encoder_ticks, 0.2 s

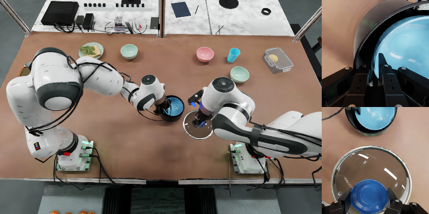R joints 39 -42 34 -158 26 119 13, 93 -200 238, 0 0 -100, 64 -77 0, 63. L joints -63 23 -5 -129 -23 164 -85, 224 -22 64, -5 -27 -96, 63 -76 18, 12. Camera -218 9 1054, 43 0 -90, 2 -100 1
2487,1573,2440,251,2340,3404,2201,63,1327,2315,1991,577,1782,3918,1079,12

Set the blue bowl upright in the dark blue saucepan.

2487,1573,2440,251,2340,3404,2201,22,1311,2249,2009,553,1802,3875,1053,12
